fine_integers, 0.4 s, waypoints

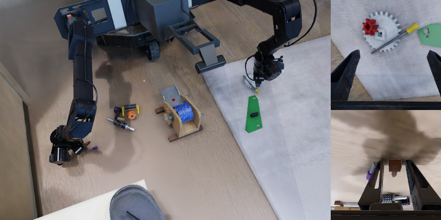R 218 -498 13, -10 29 -95, -95 -31 1, 31. L 253 394 122, -8 32 -95, 82 -51 -24, 92. Camera 806 -337 1129, -47 20 -86, 39 92 0
21829,-49802,1326,-23787,17293,3820,3112,25286,39429,12211,-24827,-13333,-1151,9156

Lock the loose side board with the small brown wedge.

21829,-49802,1326,-23787,17293,3820,552,25289,39429,12207,-24829,-13336,-1161,9298
